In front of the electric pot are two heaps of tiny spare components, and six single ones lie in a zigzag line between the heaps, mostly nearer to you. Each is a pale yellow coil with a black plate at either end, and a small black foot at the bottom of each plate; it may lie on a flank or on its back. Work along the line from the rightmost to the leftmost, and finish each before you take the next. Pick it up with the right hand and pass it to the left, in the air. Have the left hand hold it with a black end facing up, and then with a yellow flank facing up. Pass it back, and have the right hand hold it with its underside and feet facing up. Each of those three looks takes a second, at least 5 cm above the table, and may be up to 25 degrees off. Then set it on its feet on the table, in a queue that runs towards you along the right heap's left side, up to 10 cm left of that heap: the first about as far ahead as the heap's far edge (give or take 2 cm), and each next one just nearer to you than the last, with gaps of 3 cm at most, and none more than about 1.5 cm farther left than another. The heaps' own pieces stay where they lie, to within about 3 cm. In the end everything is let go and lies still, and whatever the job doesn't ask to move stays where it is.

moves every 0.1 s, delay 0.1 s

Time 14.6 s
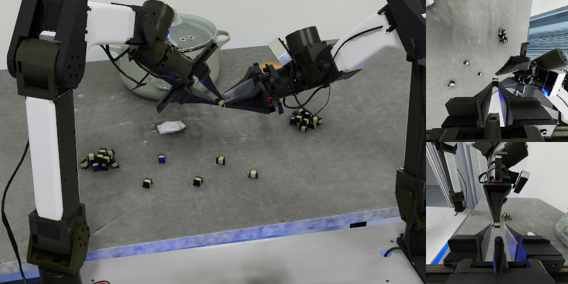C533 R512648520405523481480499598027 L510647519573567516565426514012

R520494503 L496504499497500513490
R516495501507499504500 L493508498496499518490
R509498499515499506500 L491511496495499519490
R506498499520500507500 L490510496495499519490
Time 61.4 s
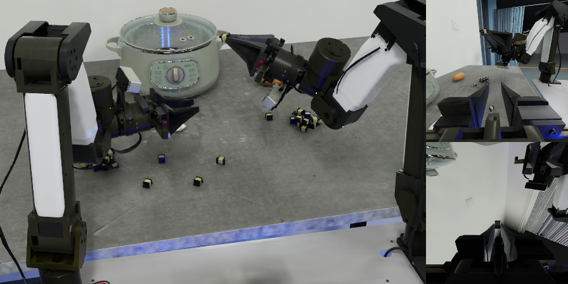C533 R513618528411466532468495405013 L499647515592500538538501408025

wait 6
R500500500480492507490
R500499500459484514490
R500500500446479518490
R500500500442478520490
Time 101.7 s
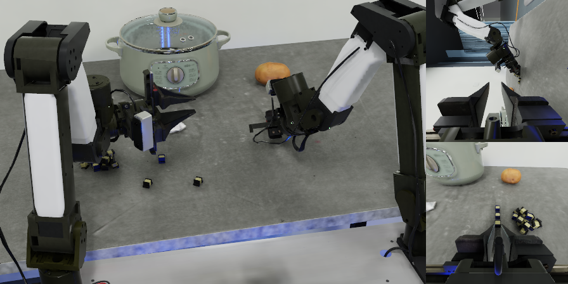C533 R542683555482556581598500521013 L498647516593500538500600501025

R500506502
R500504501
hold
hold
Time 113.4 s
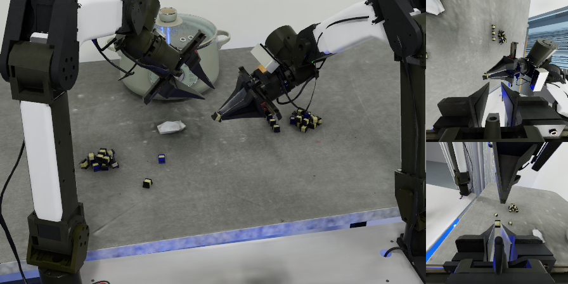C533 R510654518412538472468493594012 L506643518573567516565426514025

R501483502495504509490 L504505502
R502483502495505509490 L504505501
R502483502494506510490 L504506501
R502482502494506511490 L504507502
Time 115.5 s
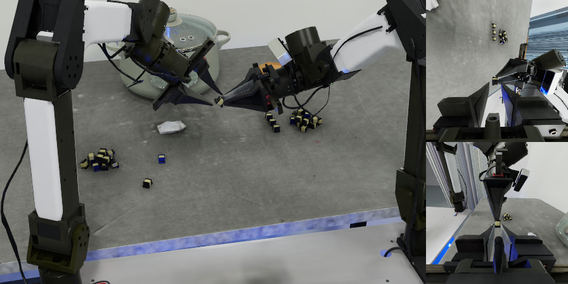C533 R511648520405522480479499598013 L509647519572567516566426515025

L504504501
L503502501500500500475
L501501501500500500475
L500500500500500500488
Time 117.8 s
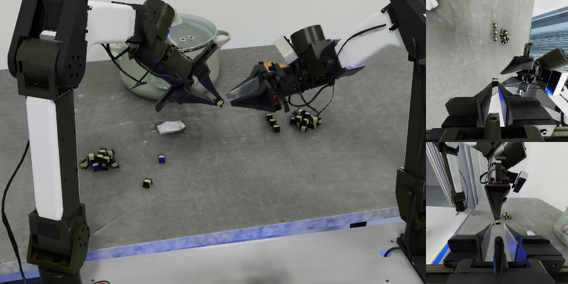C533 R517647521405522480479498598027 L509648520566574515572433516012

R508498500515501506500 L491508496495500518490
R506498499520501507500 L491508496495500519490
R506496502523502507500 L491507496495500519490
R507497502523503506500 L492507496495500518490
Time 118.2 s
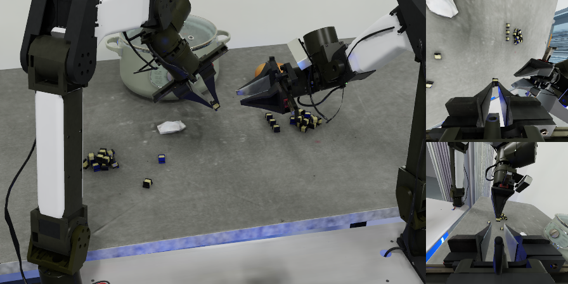C533 R520646521403518486481473594027 L507650519547588510586452519012

R506499501523503506500 L491507496495500518490
R506499501523503505500 L492506497495499519490
R505499500523503505500 L492505496495499519490
R505500499523504505500 L494503496497499512490
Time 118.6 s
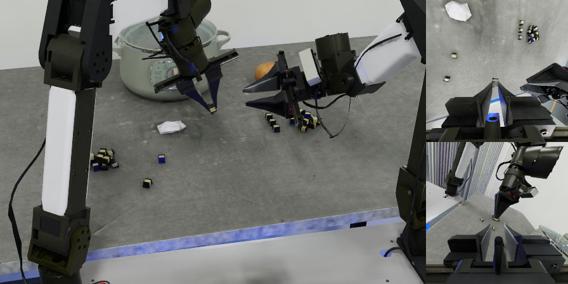C533 R522646520401515492486450585027 L506652519529595507594470519012

R504501499523504505500 L495502497498499506490
R503500499523505504500 L496500499
R503499499523505503500 L497500499
R503499499523505503500 L498500499
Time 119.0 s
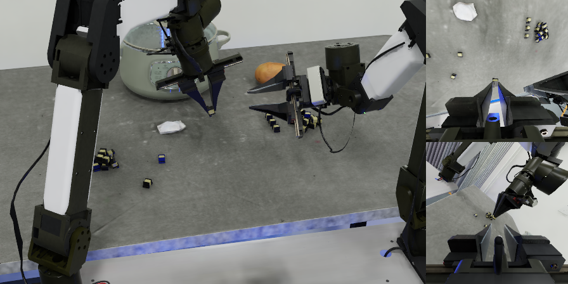C533 R524647519401511501492427568027 L506652518525597505595475519012

R503500499522505503500 L498500499
R502500498522505502500
R502500499523506502500
R502500499523506502500
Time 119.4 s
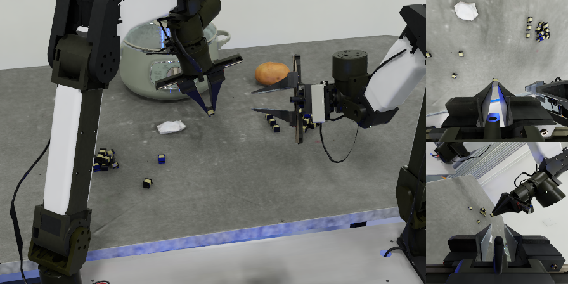C533 R525647518401507508498411545027 L505652518524597505595475520012

R502499500523506501500
R502499500522506501500
R502499500522507500500
R502499500522507500500
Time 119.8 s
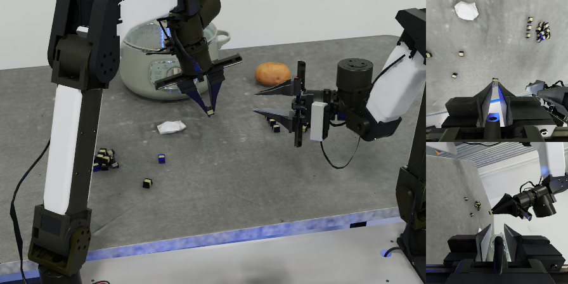C533 R525647517401502516500401515027 L505652518524597505595476520012

R503499500522507500500
R502499501514505500500
R501499501506503500500
hold
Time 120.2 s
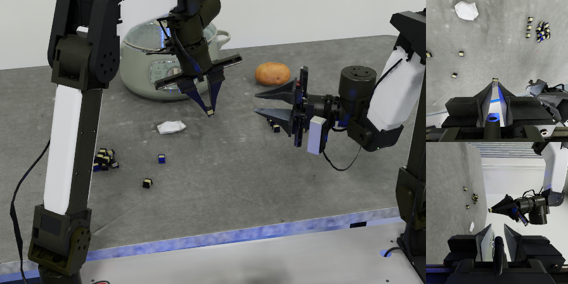C533 R526647517402499521501400499027 L505652518524597505595476520012

hold
hold
L500500500506523501490
L500500500511546503490
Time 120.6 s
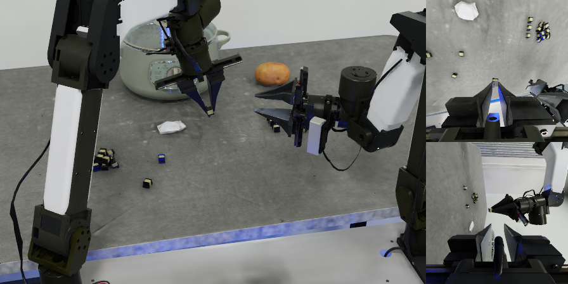C533 R526647517402499521500400499027 L505652518524597505597476504012

L500500500515559504490
L501500500516563504490
L502499500516544497490
L504498500514525488490
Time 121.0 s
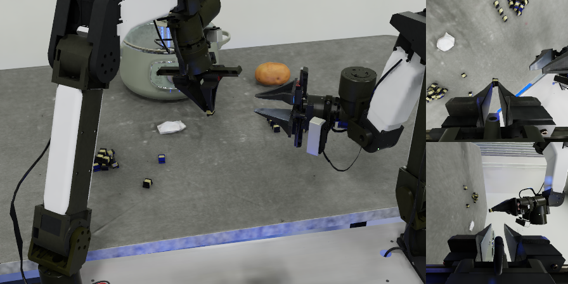C533 R526647517402499522500400499027 L504653518524597506582483445012

L507495503513514482490
L510493504514511480490
L511493503514510480490
L511491504515510480490
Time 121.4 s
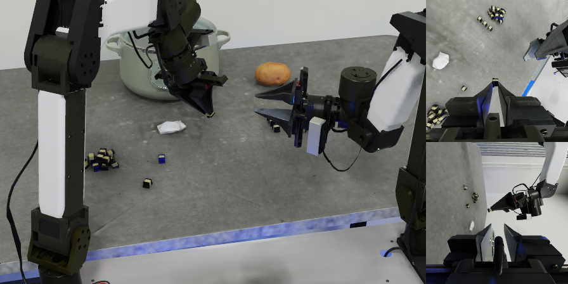C533 R526647517402499522500400499027 L505653518545588515570476433012

L511491504515510480490
L510491503516509480490
L510490503517509481490
L509489503517508481490
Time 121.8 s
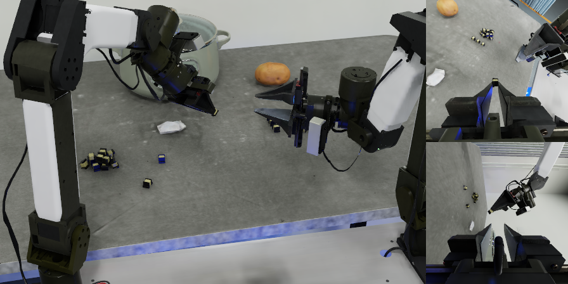C533 R526647517402499522500400499027 L506653519565572524558473423012

L509488503518508481490
L508488502518507481490
L508487502519507482490
L507487501519506482490
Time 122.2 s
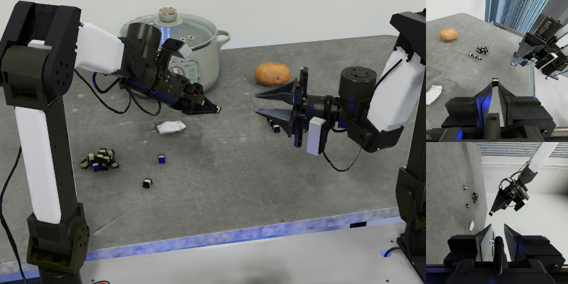C533 R526647517402499522500400499027 L508652520580552532548478415012

L507487501520506482490
L506486500520505482490
L505487500519504482490
L505487500519504483490
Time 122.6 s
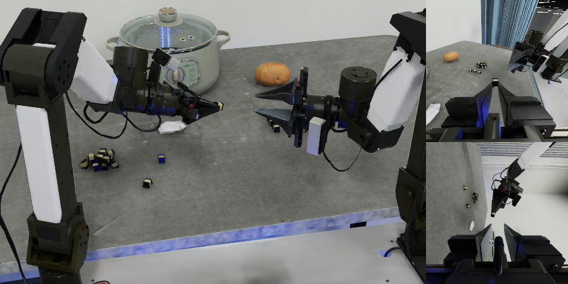C533 R526647517402499522500400499027 L509651520589527537541488410012

L504487499520503483490
L503487497520502483490
L502488496514502489490
L501488496508502495490
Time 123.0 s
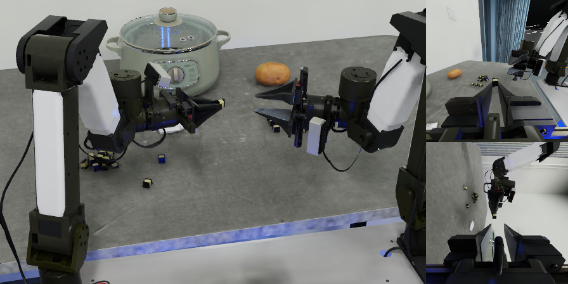C533 R526647517402499522500400499027 L510649521592502540540499408012

L501493496503502498490
L501498496
L501498496
L501499496
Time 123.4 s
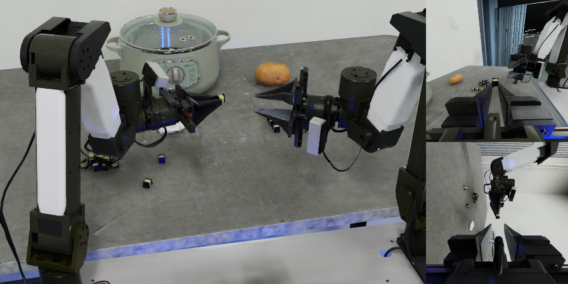C533 R526647517402499522500400499027 L510647521592500539539501408012

L500499497
L500499498
R493499502
R486499504
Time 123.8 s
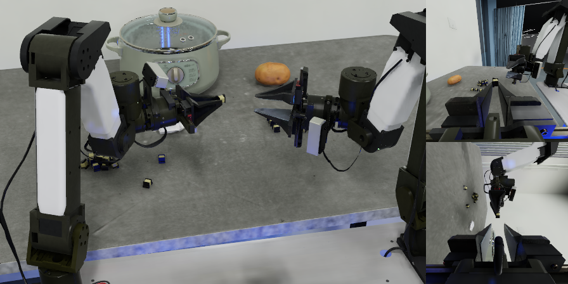C533 R525647517402499522501400499027 L510647520592500538538501408012

R489500504
R491501503
R490500503
R489499503
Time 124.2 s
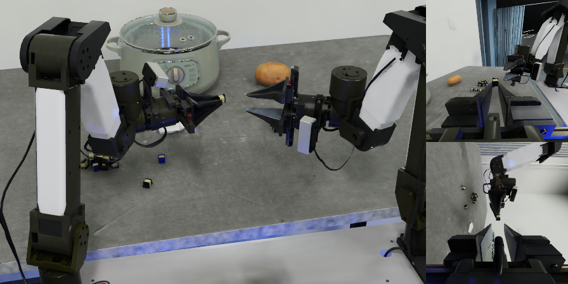C533 R521647518402499522501400499027 L510647520592500538538501408012

R491500503
R495500502
R495501502
R493500502
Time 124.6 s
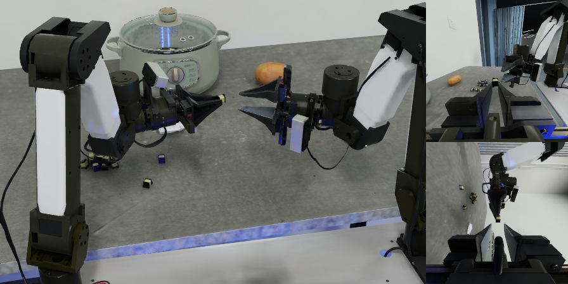C533 R518647518402499522501400500027 L510647520592500538538501408012

R492500503
R494500503
R497500502
hold
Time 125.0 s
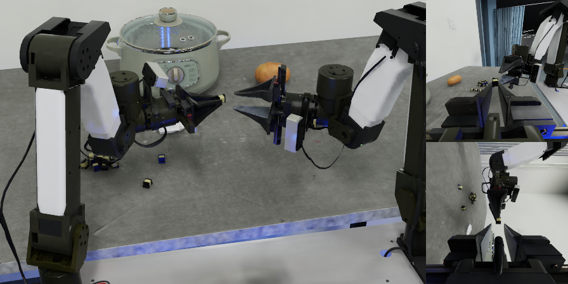C533 R516647519402499522501400500027 L510647520592500538538501408012

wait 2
R496499501
R493499501
R495500501
R495500501
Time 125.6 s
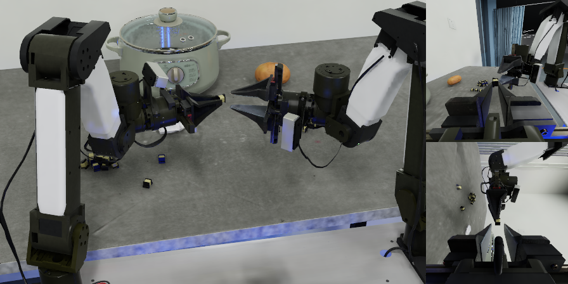C533 R514646519402499522501400500027 L510647520592500538538501408012

R493499502
R494500502
R495501502
R494500501
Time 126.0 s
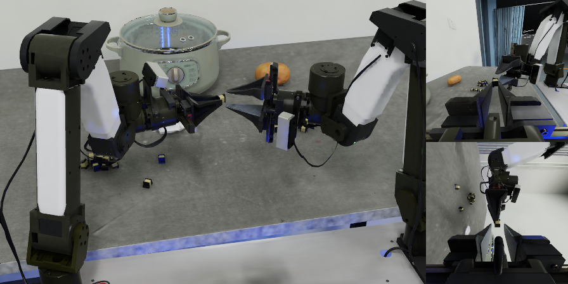C533 R512646520402499522500400500027 L510647520592500538538501408012

R496500501501501500473
R499500501501501500473
R500500501501500500487
R500500501501500500489
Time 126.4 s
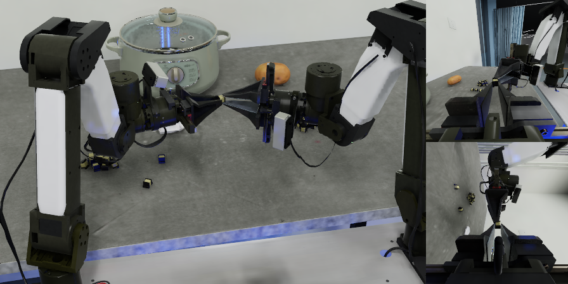C533 R511646520402499522500400500012 L510647520592500538538501408012

R500500500501500500489
R500500500501500500489
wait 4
L500500500500500500515
L500500500500500500515
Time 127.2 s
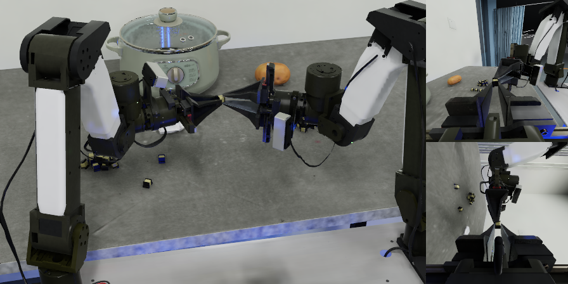C533 R511646520402499522500400499012 L510647520592500538538501408014

L500500500500500500512
hold
hold
hold
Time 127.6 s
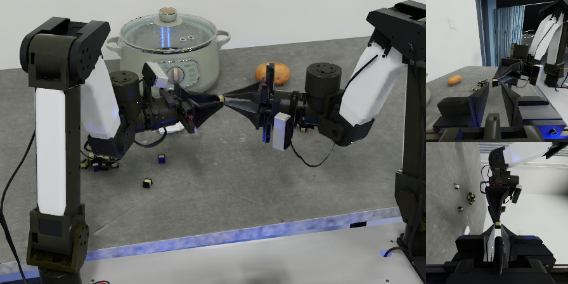C533 R511646520402499522500400499012 L510647520592500538538501408026

hold
L497500498
L493500497
L486500494
L480500492
R500491502506501502490 L480500491
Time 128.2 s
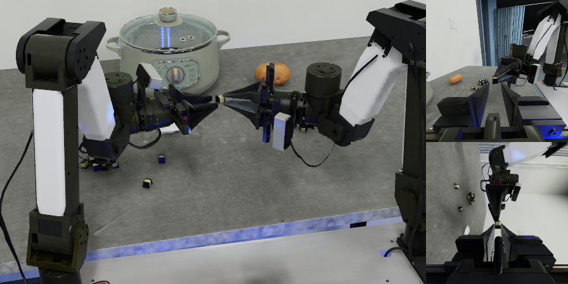C533 R511646520402499522500400499012 L505647518592500539539501408026

R501483504512502503490 L481500491
R502475507517504504490 L485500493
R502471508518504503490 L489500494
R502470509518505503490 L494501496
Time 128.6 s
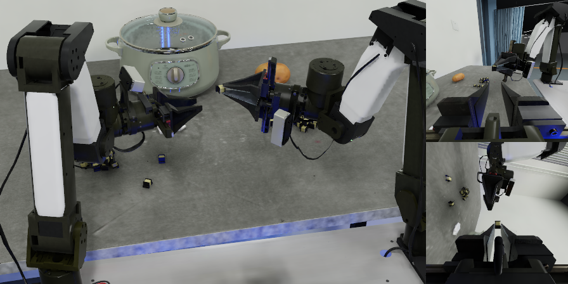C533 R511638521403491524505402481012 L499647516592499538538501408026

R503473509517505503490 L498500499
R503476508517506502490
R503475508517506503490
R502485506511504502490
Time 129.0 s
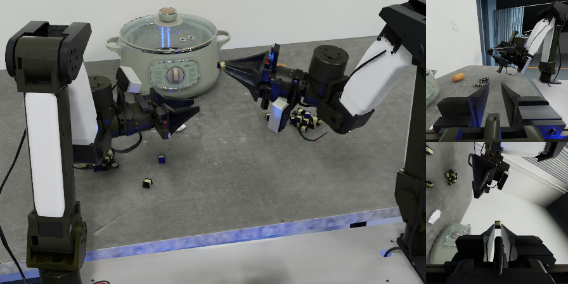C533 R512628524405482527506408461012 L499647515592499538538501408026

R502487505511504501490
R501486506512505501490
R501487505511505502490
R502489505510505502490
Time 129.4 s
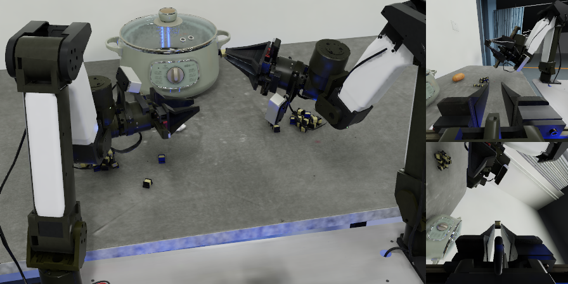C533 R512624525407476528506414449012 L499647515592499538538501408026

R501490504510505502490
R501489504510505502490
R501492503508504501490
R501492503509504501490
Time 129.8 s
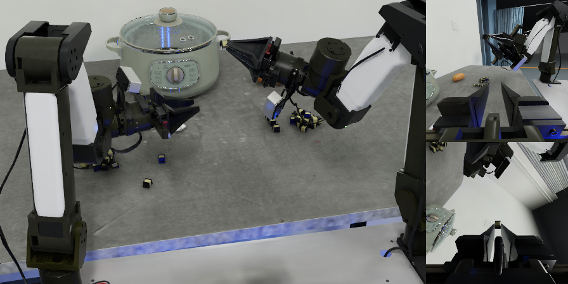C533 R513621527409472530505420440012 L499647515592499538538501408026

R501492503510505501490
R501491503511506502490
R501493503528512494490
R501496502546518486490
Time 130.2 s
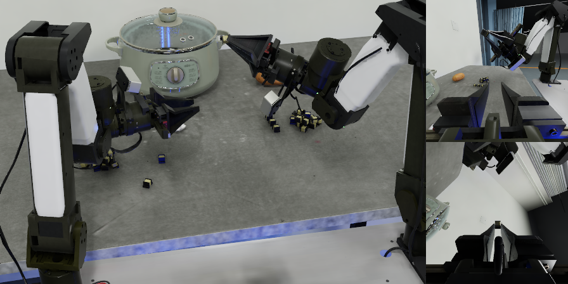C533 R513618527411467531499433426013 L499647515592499538538501408026

R500498501556522482490
R500498501558523481490
R500498501538515487490
R500498501518507494490
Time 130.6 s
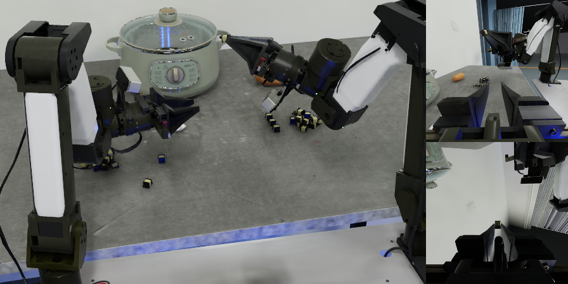C533 R513618527411467532470491405012 L499647515592499538538501408026

R500499501506502498490
hold
hold
hold
